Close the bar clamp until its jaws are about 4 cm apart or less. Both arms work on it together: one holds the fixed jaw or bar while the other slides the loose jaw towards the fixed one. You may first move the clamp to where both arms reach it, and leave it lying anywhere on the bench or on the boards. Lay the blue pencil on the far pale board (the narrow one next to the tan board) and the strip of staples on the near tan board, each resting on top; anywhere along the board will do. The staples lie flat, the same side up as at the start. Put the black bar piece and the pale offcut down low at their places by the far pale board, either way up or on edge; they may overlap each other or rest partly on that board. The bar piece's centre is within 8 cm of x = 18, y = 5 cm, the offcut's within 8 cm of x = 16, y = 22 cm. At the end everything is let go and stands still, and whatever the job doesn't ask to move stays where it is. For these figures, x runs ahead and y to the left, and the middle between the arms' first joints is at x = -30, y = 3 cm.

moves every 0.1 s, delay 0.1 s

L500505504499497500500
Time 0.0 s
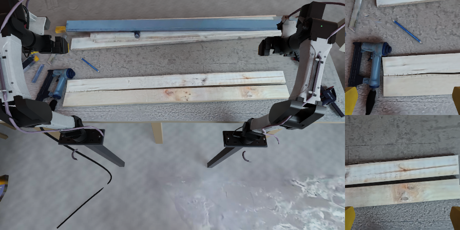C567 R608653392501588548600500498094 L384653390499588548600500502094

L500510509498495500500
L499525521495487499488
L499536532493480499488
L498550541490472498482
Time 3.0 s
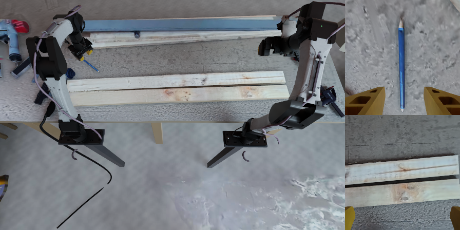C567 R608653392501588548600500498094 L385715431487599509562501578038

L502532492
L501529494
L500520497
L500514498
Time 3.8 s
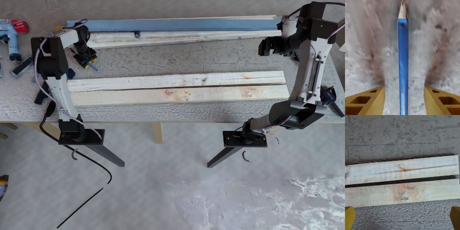C567 R608653392501588548600500498094 L386728429487599508562502578037

hold
hold
L499501499500500500463
L499501499500500500463
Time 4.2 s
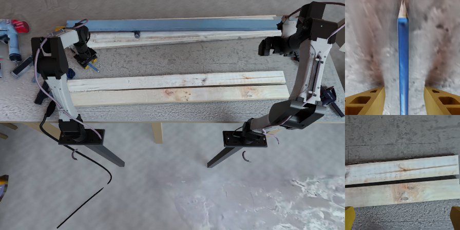C567 R608653392501588548600500498094 L386728429487599509562501578013

L499501498500500500488
L499501498
L499501498
L499501498
L499501498
L499500498
L499501498
L499501498
L499501498
L499501498
L499500498
L499501498
L499472504506500500497
L499443510513500501497
L499422511513500501497
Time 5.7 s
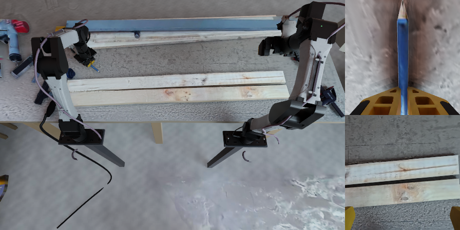C567 R608653392501588548600500498094 L386727429487599509562501578004

L499405514513500501497
L504405506512494500497
L510411493511489499497
L519441471508480499497
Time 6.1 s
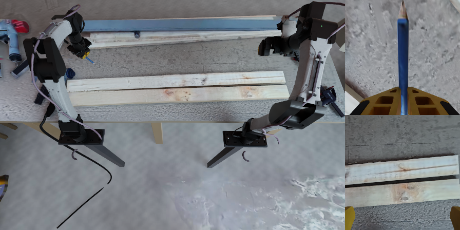C567 R608653392501588548600500498094 L387705426486599509559501581004

L524466460508474498497
L526486452506470498497
L524495451505468497497
L524497454506467497497
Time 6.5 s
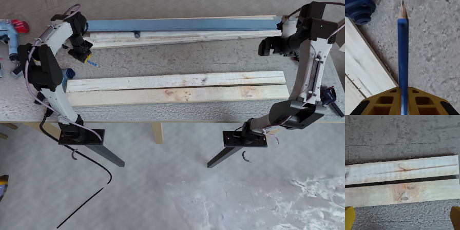C567 R608653392501588548600500498094 L396702410484599505538501592004

L524497455507466497497
L519511468507471498497
L514526480507476498497
L506539488503484499497
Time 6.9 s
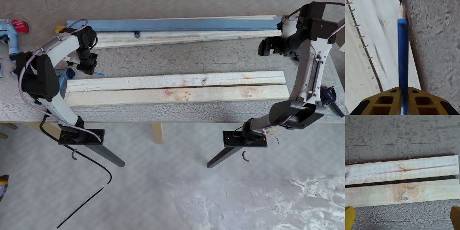C567 R608653392501588548600500498094 L403709398484599504512498599004

L501543490498490500497
L500531495498495501497
L500523496497497501497
L500511497498499501497
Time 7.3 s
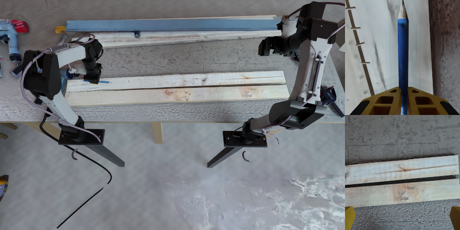C567 R608653392501588548600500498094 L403722394483599499504501600004

L500506498
L500503498499500500536
L500500500500500500536
L501499501501500500521
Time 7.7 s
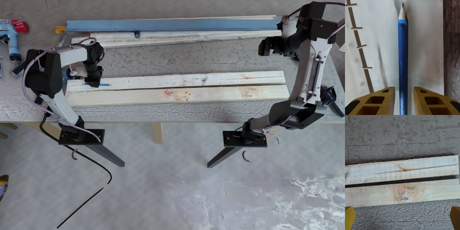C567 R608653392501588548600500498094 L403724393483598498504503600038

L501498502
L501498502
L501497502
L501497502
L500497502
L500497502
L500498502
L500498502
L500498502
L500498501
L500498501
L500498501
L500498501
L500498501
L500498501
L500498501
L500498501
L500498501
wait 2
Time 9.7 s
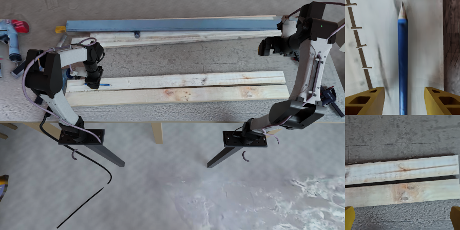C567 R608653392501588548600500498094 L403724393483598498504502600038

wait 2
L500486502503500499500
L501473503507500498500
L499456506506501499500
L498446507502502499500
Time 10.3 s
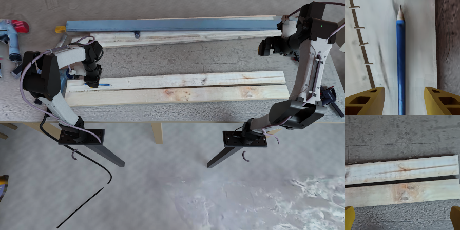C567 R608653392501588548600500498094 L403717393483599503504498600038

L478449515500513500500
L458456521500525501500
L437474522499537502500
L430488522498547503500
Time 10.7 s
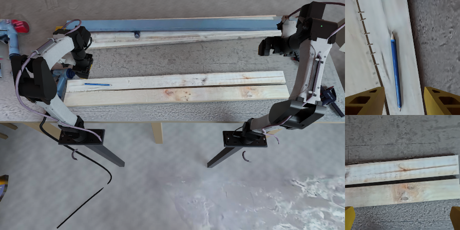C567 R608653392501588548600500498094 L391702399483598506517497598038

L428498521496554503500
L429500523495558501500
L431505525494560500500
L432509525494560500500
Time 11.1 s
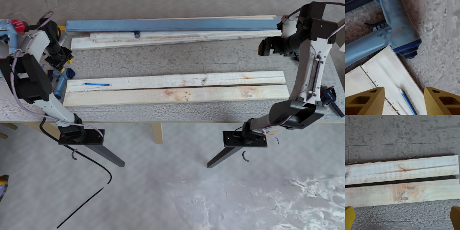C567 R608653392501588548600500498094 L365699405484598512558500581038

L433509526496561499505
L433507527497560498505
L435507526497560498500
L436509526498559497500
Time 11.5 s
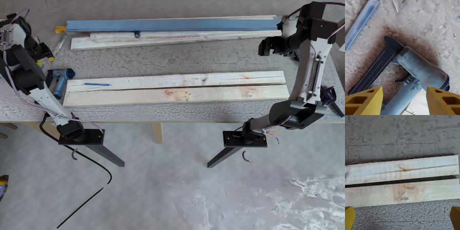C567 R608653392501588548600500498094 L339698412490598514591503541042

L442516521500553497500
L447523517501546497500
L463532505501533496500
L476539499501523495500
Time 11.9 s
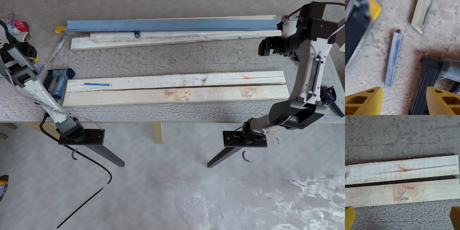C567 R608653392501588548600500498094 L320702416497599515600503500042

L488534497501515495500
L495530497500509494500
L502528497499506493500
L504526498499504492500
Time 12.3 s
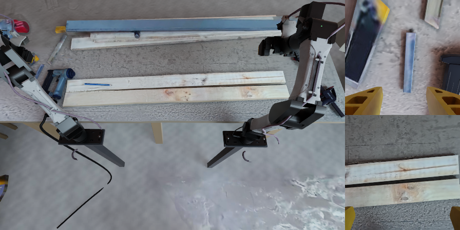C567 R608653392501588548600500498094 L316705415497599517599505489042

L504525499499502492500
L504523499499501493500
L503523499499501493500
L504523498498501493500
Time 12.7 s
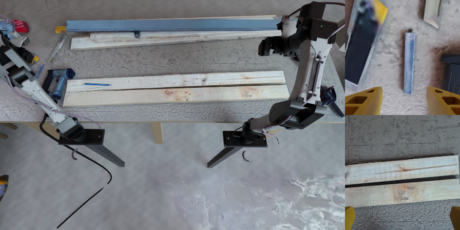C567 R608653392501588548600500498094 L316706415498599517599504488042

L503520499499501494500
L503512499499500496500
L502504500
hold
